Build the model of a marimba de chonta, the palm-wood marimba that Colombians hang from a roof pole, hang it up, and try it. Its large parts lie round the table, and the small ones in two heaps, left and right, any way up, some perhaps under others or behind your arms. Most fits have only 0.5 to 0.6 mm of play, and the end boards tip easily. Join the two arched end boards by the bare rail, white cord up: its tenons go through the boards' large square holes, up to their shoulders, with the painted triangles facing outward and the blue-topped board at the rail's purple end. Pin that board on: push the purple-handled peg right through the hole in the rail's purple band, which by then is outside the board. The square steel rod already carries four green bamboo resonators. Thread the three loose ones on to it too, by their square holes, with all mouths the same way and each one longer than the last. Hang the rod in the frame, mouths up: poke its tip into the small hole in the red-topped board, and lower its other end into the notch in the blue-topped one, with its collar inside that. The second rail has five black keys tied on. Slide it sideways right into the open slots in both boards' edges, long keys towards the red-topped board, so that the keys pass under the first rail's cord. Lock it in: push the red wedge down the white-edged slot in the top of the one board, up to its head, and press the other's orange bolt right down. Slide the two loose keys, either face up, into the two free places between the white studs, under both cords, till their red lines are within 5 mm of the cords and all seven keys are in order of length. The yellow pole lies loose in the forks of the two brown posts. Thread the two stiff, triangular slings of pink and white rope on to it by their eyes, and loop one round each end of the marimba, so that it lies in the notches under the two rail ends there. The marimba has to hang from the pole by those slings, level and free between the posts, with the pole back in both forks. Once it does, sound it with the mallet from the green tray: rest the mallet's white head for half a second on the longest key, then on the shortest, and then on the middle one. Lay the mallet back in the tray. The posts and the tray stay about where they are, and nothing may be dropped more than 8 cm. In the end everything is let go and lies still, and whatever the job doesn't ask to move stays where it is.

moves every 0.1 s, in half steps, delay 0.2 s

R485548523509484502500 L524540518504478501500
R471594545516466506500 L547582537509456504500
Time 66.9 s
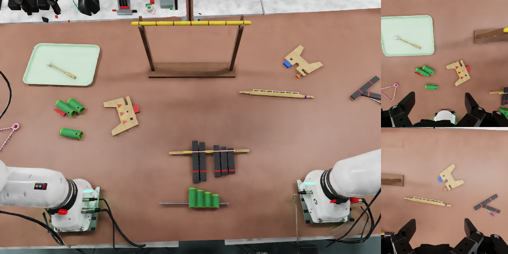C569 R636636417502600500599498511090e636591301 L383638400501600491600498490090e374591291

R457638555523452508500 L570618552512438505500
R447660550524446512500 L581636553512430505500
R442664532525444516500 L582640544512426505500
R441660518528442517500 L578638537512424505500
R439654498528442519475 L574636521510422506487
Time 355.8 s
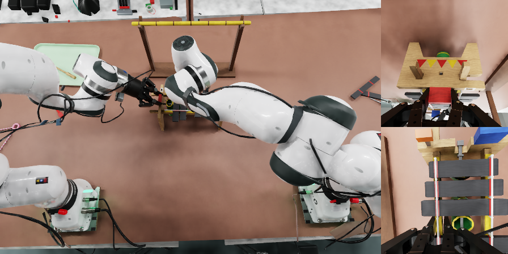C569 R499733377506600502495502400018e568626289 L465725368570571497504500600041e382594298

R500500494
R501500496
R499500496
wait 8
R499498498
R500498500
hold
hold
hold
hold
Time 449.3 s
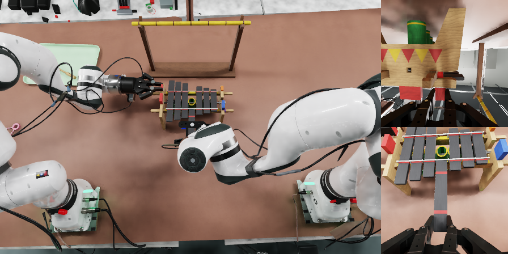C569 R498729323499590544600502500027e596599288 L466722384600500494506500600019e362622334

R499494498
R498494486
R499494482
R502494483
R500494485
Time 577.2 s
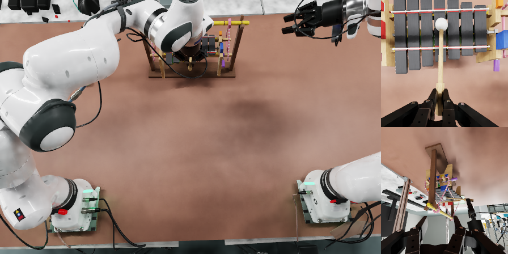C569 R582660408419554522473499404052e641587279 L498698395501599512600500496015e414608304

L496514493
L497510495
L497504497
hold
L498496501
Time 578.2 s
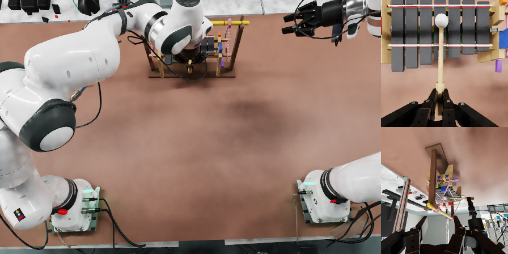C569 R582660408419554522473499404052e641587279 L498701394500599511600500499015e414608304

L498496501
L498496501
L500496500
L500496500
hold
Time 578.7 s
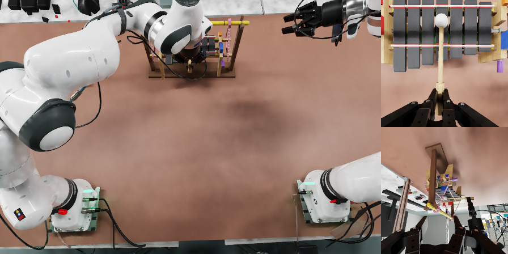C569 R582660408419554522473499404052e641587279 L497700394500599511600500499015e414608304

hold
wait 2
L498476501494500500490
L498452499488498501490
L499440467485498500490
L508440438487500497490
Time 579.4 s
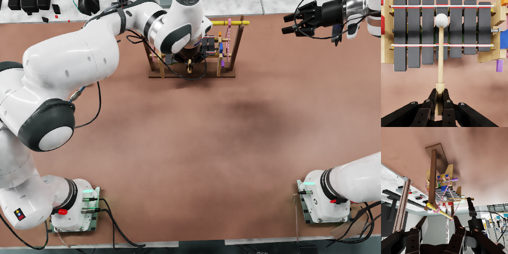C569 R582660408419554522473499404052e641587279 L496697394499600509600501499015e413606303

L513458401491500496490
L510472377493500496490
L494486363495498497490
L478490359
L427498389501490498490
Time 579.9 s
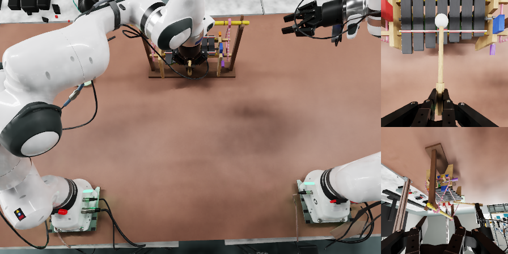C569 R582660408419554522473499404052e641587279 L498689379499600504600501499015e408601298

L379506421506482498490
L338514453508478500490
L317518469508476500490
L312522480508474498490
L316524488510474497490
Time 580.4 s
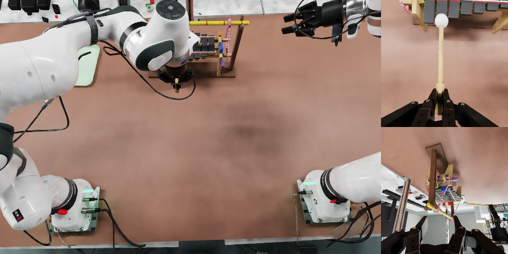C569 R582660408419554522473499404052e641587279 L478690364496600505600504509015e393592285

L323530498512472497490
L329534505512470499490
L334540516512468499490
L339542525512466499490
L343546534512464499490
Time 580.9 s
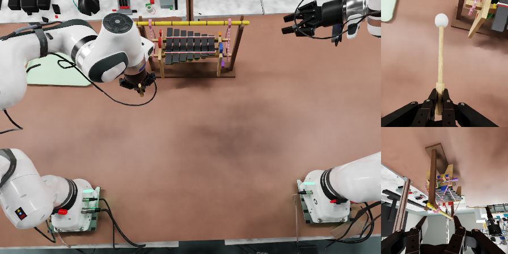C569 R582660408419554522473499404052e641587279 L443696364492599508596505527015e374588275

L345546538514464498490
L349548545514464498490
L352548549514466498490
L354548558513466501490
L359550567513466501490e515500523
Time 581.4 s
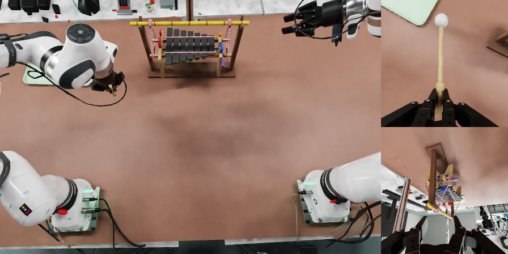C569 R582660408419554522473499404052e641587279 L411707371487598512587505549015e367588270

L362554581513466501490e528500548
L365562592511468503490
L366570603510468506490
L368574608510468506490
L366574619508470506490
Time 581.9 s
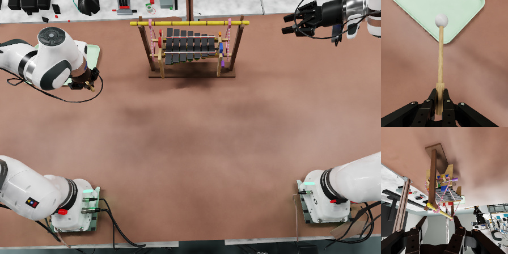C569 R582660408419554522473499404052e641587279 L384716381484598515575502567015e368588276

L364574626508472508490
L366576632508474508490
L371578636508474508490
L381576634506478507490
L389574632505482505490
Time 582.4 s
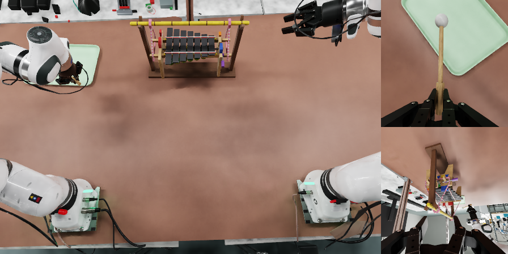C569 R582660408419554522473499404052e641587279 L359728398479596516560500580015e373592295

L399568623505486505490
L407564614505488505490
L425564597505492503490
L438566585504494501490
L458572565
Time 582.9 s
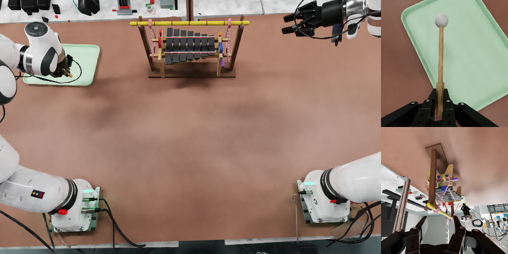C569 R582660408419554522473499404052e641587279 L341739415474595515550500586015e376602315

L470578552
L482572540
L489566534
L489550530
L491540529
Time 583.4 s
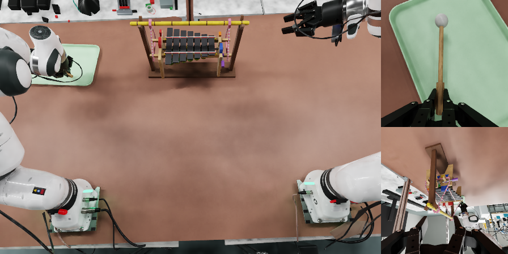C569 R582660408419554522473499404052e641587279 L337751420474595515548500588015e375611326

L489532528
L488530526
L488524526
L488520524
L490514523
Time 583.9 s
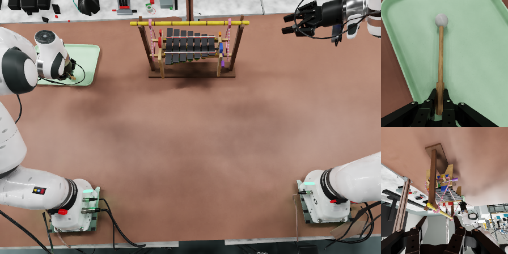C569 R582660408419554522473499404052e641587279 L337756420474595515549500587015e375614329

L490512523
L490510523
L490510523
L491510519
L492510515
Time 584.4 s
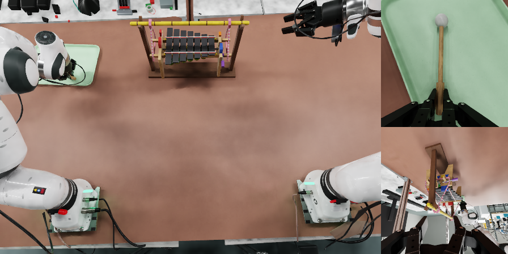C569 R582660408419554522473499404052e641587279 L336757422474595516549499587015e375615330

L494506508
L497500503
hold
hold
hold
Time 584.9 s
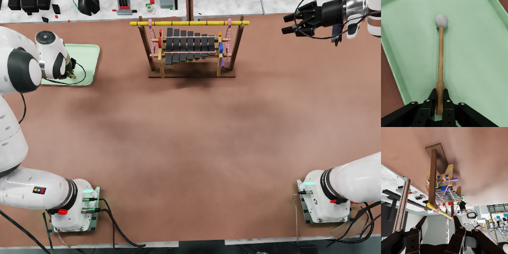C569 R582660408419554522473499404052e641587279 L336758424474595517549498587015e375617331

L499500498499500502524
L499500498499500502524
L499500498499500502524
L501500498499500502514
hold
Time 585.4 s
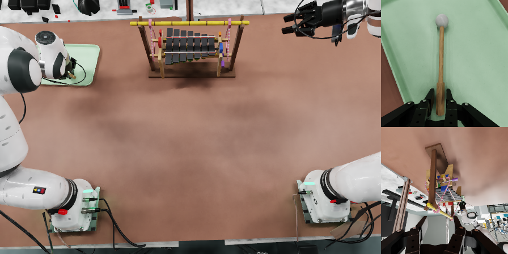C569 R582660408419554522473499404052e641587279 L335758423474595517549498587037e375617331

L502498499
hold
hold
hold
hold
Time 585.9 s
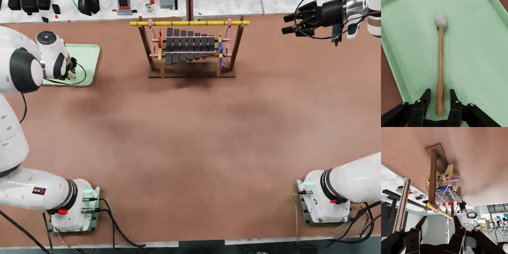C569 R582660408419554522473499404052e641587279 L336758424474595517550499587038e376617332

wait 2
L503480497
L505460497
L509438494
L512420491
L514394484
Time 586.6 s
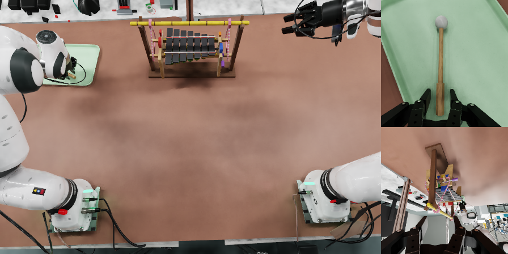C569 R582660408419554522473499404052e641587279 L335756424473595516550500587038e376616330

L515374479
L515362473
L516358469
L514398467
L512438468
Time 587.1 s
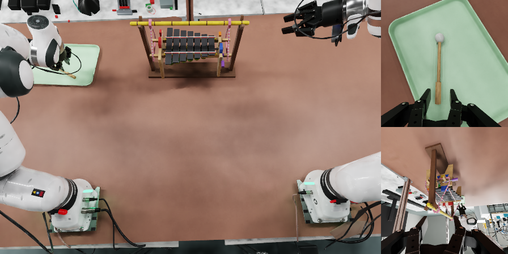C569 R582660408419554522473499404052e641587279 L337736426472595516549500587038e377608322

L508476469
L505496474
L504498478
L504494484
L505490488
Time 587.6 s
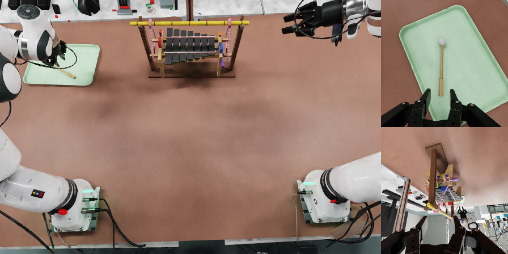C569 R582660408419554522473499404052e641587279 L337730423473595515549500587038e376603316

L504490493
L505490495
L501494498
hold
hold
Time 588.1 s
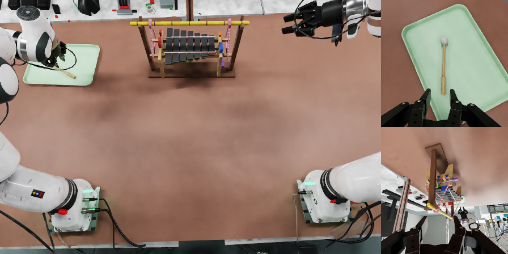C569 R582660408419554522473499404052e641587279 L338728421473595516549500587038e375602314

L499504504
L499504504
L499504504
L499504504
L499504504
L499504504
L499504504
L499504504
L499504504
L499504504
L497504503
L497502503
L497502503
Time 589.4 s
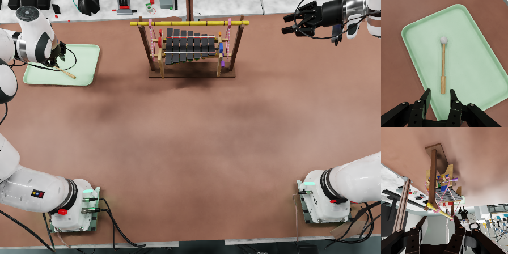C569 R582660408419554522473499404052e641587279 L338728421473595516549499587038e375601314

L497500503
L497498505
L497498505
L497498503
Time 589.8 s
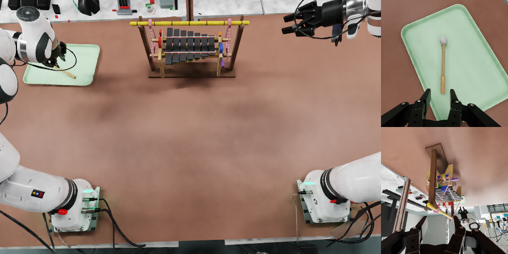C569 R582660408419554522473499404052e641587279 L338729421473595516550499587038e375601314

done
